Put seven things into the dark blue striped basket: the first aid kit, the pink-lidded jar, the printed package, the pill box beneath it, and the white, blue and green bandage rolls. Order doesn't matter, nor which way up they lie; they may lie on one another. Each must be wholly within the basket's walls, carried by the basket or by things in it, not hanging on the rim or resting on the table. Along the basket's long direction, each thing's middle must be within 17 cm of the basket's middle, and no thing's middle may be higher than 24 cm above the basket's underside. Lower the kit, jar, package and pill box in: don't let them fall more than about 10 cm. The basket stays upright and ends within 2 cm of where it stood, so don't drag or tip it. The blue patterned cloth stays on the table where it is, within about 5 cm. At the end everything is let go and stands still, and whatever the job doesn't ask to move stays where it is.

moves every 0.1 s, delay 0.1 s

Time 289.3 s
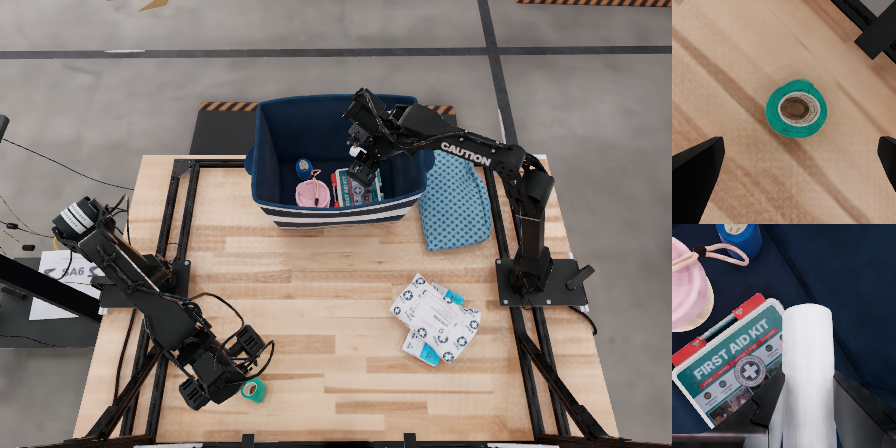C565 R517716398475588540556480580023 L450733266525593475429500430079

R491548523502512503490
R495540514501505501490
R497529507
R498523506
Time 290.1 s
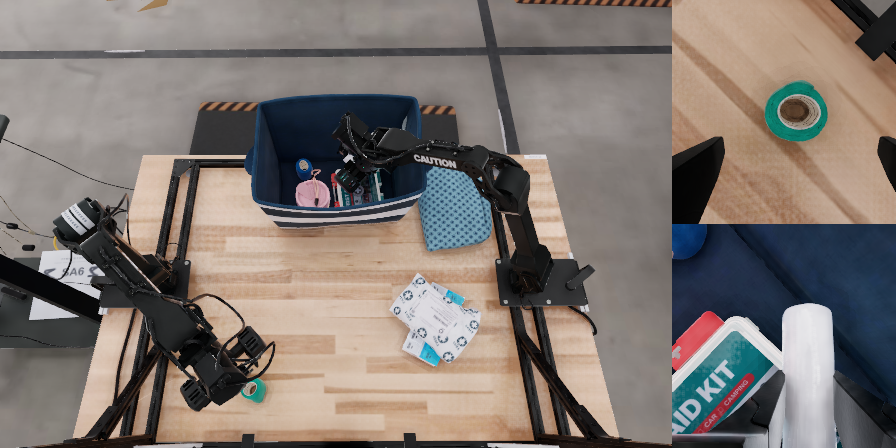C565 R514736406477586545565480573023 L450733266525593475429500430079

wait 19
R501500500500500500524 L502509499501500500494
R500500499500500500524 L503517497500501500494
R500500500500500500520 L504528496
L505532495501500501500
L505530495
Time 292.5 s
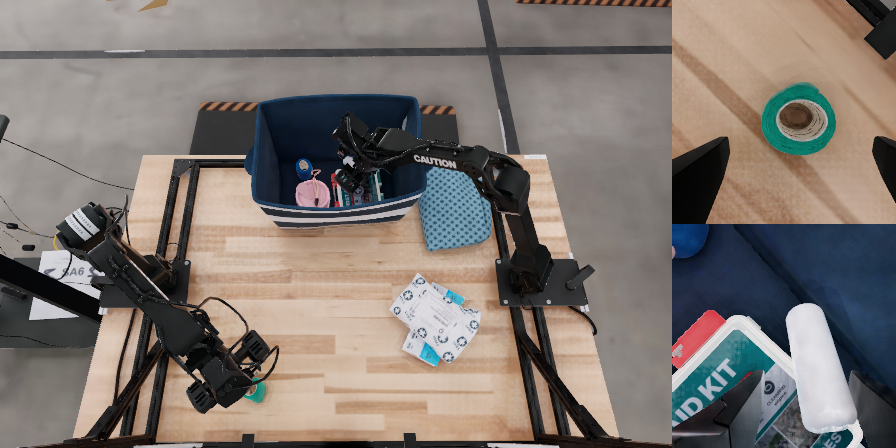C565 R515737406477587545565480573045 L452742265525594475429500430074

L505525494
L505519495
L504515496
L502508498
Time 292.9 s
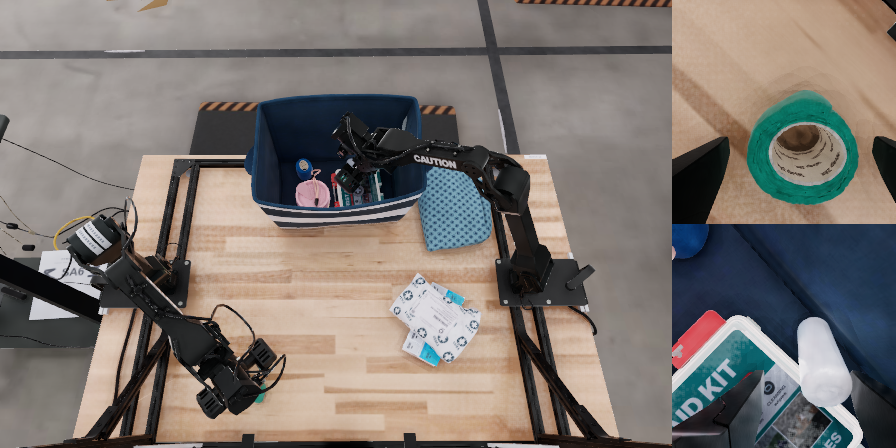C565 R515737406477587545565480573045 L453750263524594475428500430074

L500503500
hold
hold
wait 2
L500501500500500500460
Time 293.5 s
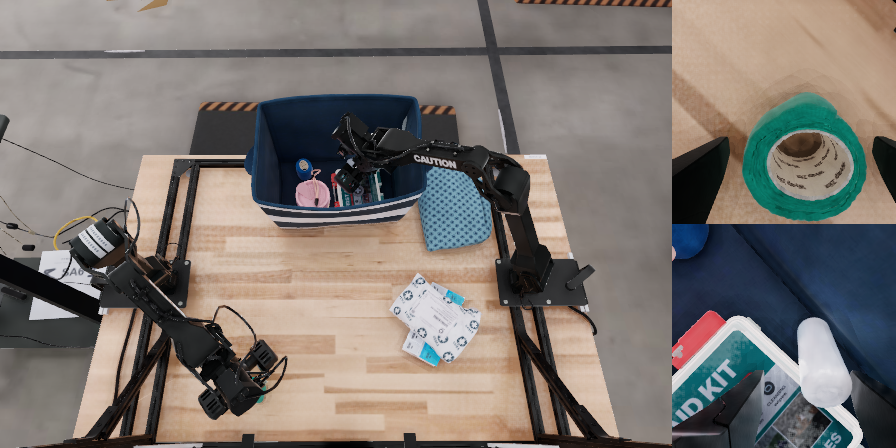C565 R515737406477587545565480573045 L453751263524594475428500430074

L500500500500500500460
L500500500500500500460
L500500500500500500460
L500500500500500500460
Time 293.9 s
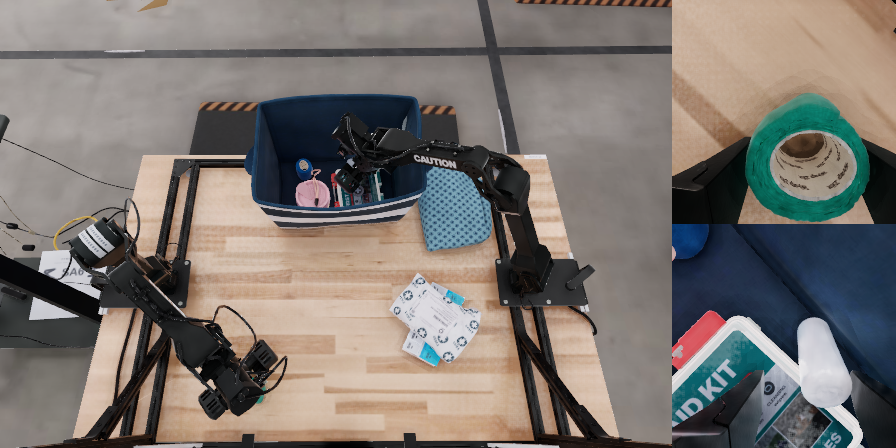C565 R515737406477587545565480573045 L454751262524594475428500430048

L500500500500500500460
hold
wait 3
R503490496 L499490500
R506480491 L499479500
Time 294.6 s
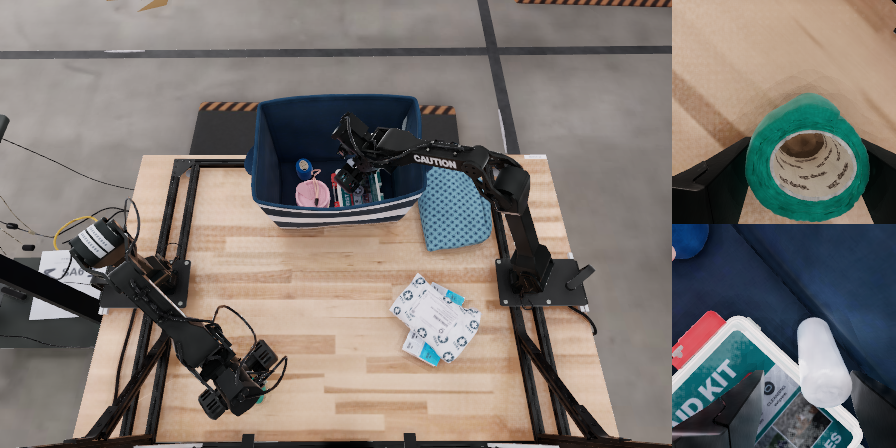C565 R515736406477587545565480573045 L453750263524594475428500430048

R508465484501495497500 L502463505500498500490
R510454480502489493500 L503454510500497500490
R516443475501484494500 L509449526501490499490
R520438473500482495500 L514450541502484499490
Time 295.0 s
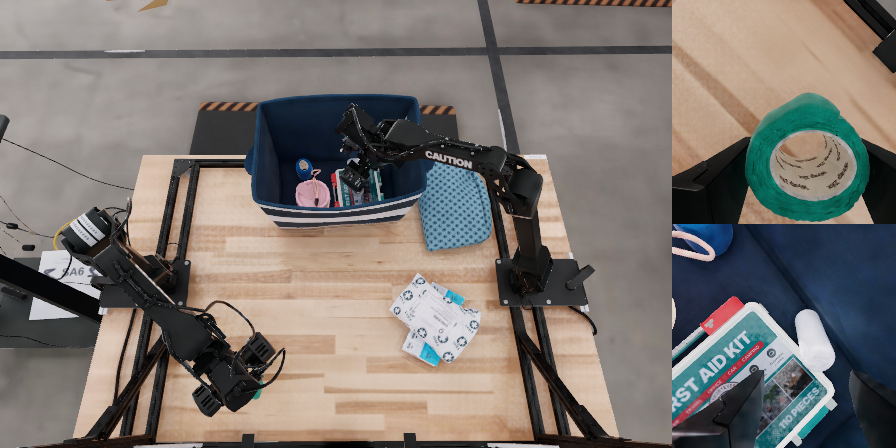C565 R519718398477587543554474580045 L455733267525594477432500427048

R527440470497487501500 L517453551503479498490
R531444468495492505500 L517456554502478497490
R537451465496495507500 L517459556502477495490
R540455462498495506500 L518459557501476494490
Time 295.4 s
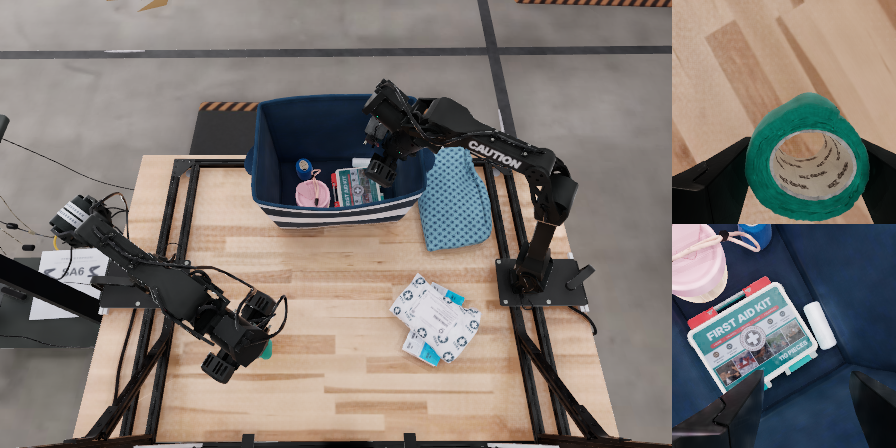C565 R531694386467588535543481588045 L463715288534593489458505410048

R545462461499497508500 L517460557501475493490
R548467460498500509500 L517460558501475492490
R551471460497503513500 L516461558501474491490
R553474459495506516500 L516461558501474490490
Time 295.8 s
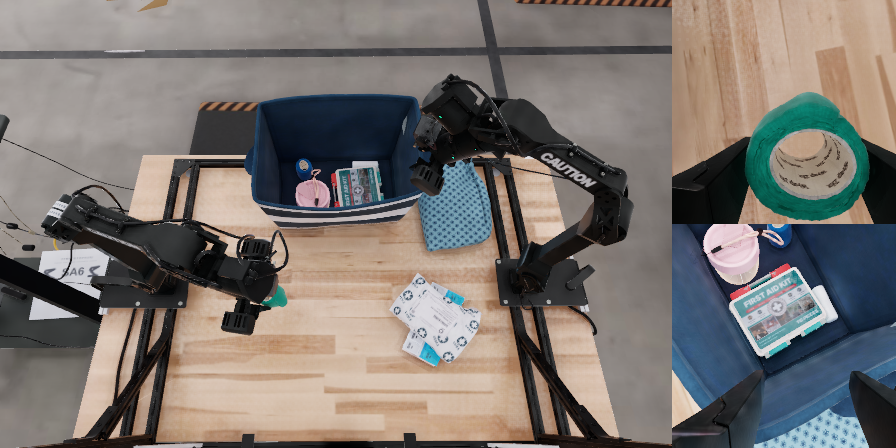C565 R549679370455583534544488589045 L470699311545589505492510401048

R549478464497506520500 L516462559501474489490
R544481468498505521500 L516462560501474489490
R532488477500503517500 L516466562502474489490
R521492484500502513500 L515469563502474489490
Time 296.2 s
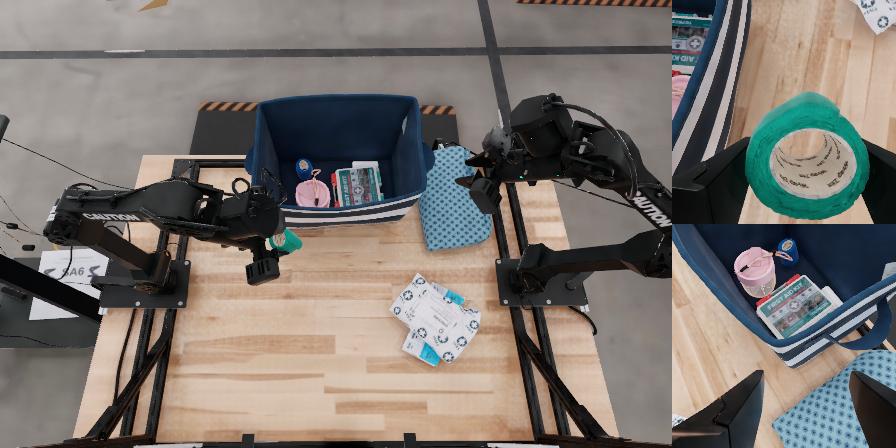C565 R567671357437569535552504586045 L477684336553581525529510405048

R509497493500501506500 L516480566502473492490
R503499498 L517490567501473495490
L516510565500475500490
L515524563499477504490
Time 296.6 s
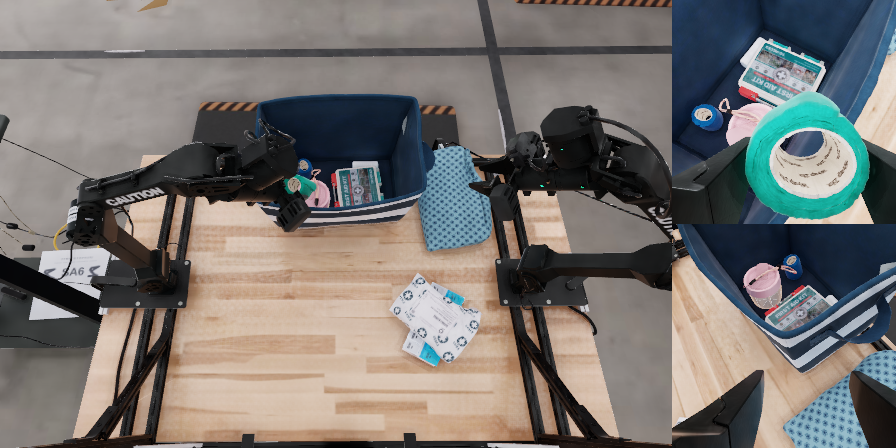C565 R569670355434566536553507585045 L483681362546577545562509422048

L514537558499480507490
L513542555499482507490
L513547551499484507490
L512548549500486507490
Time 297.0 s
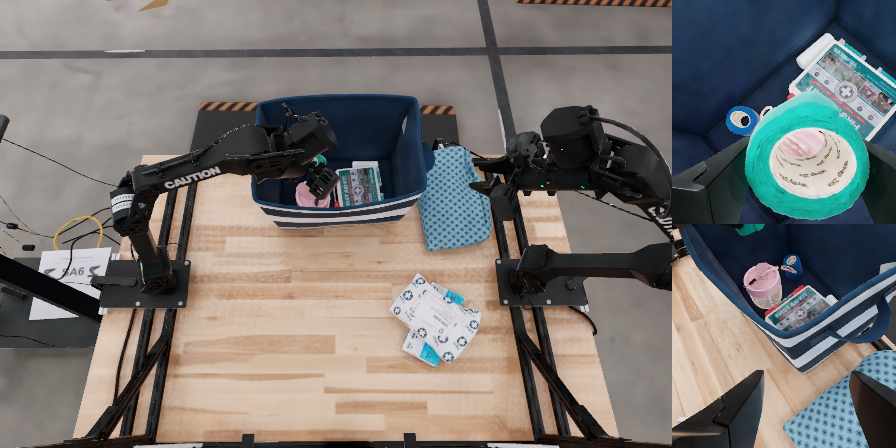C565 R569670355434566536553507585045 L488698385525581553578515440048

L511551547501488507490
L510553545502490507490
L508554542502491504490
L507555538502492502490
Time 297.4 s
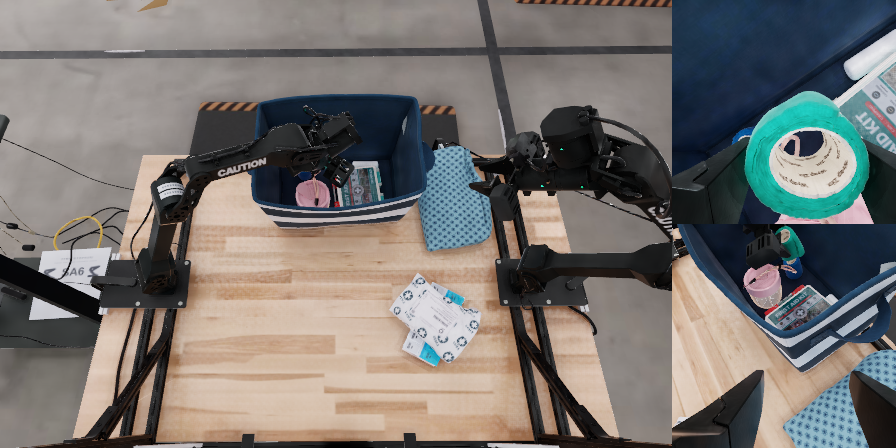C565 R569671355434566536553506585045 L492720402509581557585524452048

L505547526501495501490
L503539516
L502528509
L502523507
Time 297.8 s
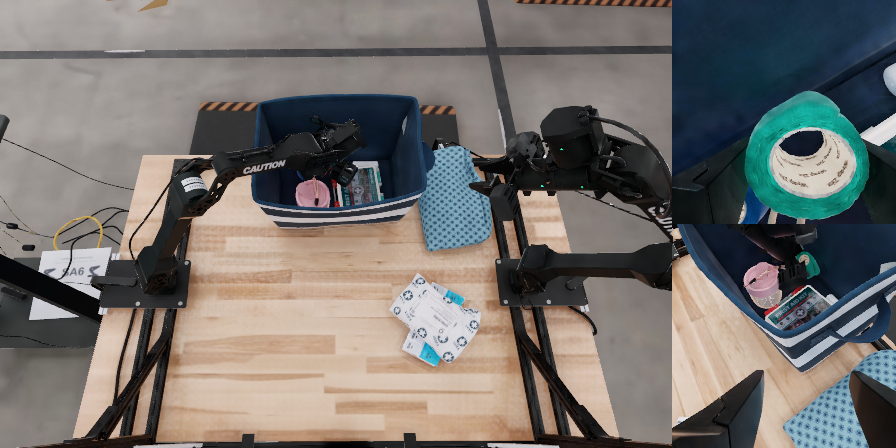C565 R569671355434566536553506585045 L493736410506581558587525457048

L500513504
L500504502
hold
hold
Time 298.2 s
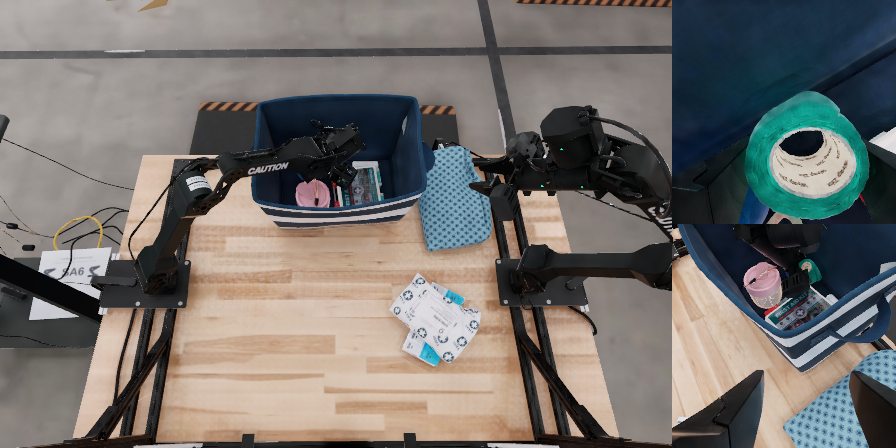C565 R569671355434566536553506585045 L493739411506581558587525457048

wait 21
L499501500500500500533
L500500500500500500533
L499500500500500500529
L500500500500500500509
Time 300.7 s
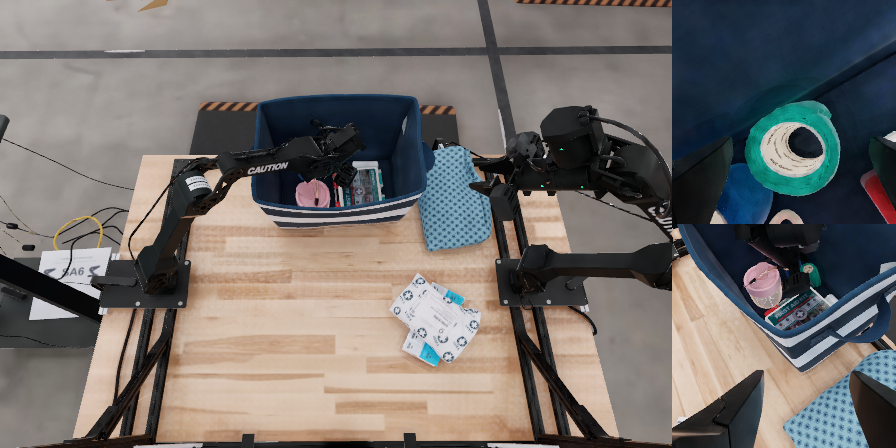C565 R569671355434566536553506585045 L493739412506581558587525457078

hold
hold
hold
L500492493
L499483488
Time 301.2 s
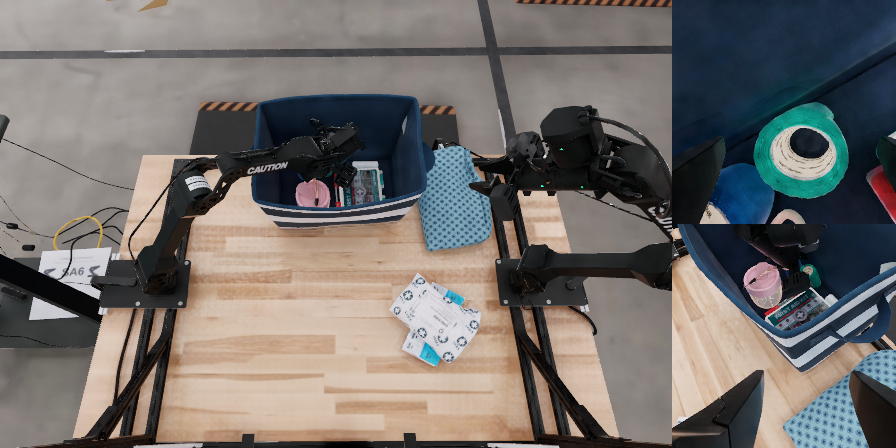C565 R569671355434566536553506585045 L493738411506581558587525457079

L499468478500500498500
L498457472500499496500
L503450464498498487500
L508446458497497479500
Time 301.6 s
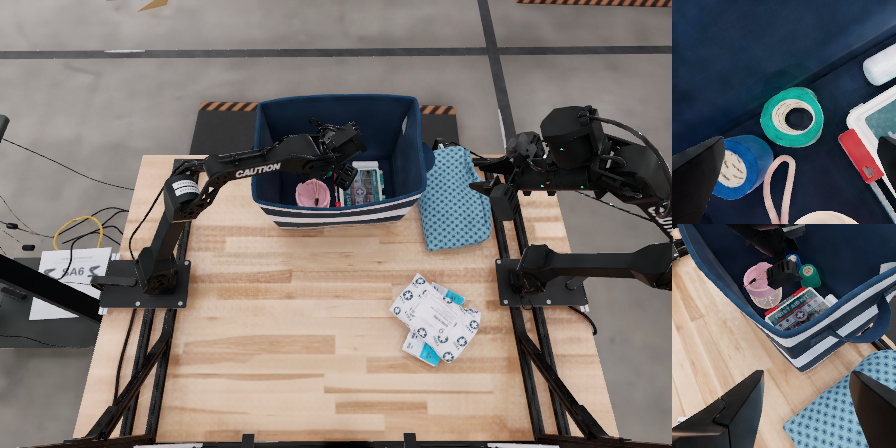C565 R569671355434566536553506585045 L493723400511581558588519457079

L511447454496499475500
L512449453496501475500
L512452450498506478500
L512453447500510480500
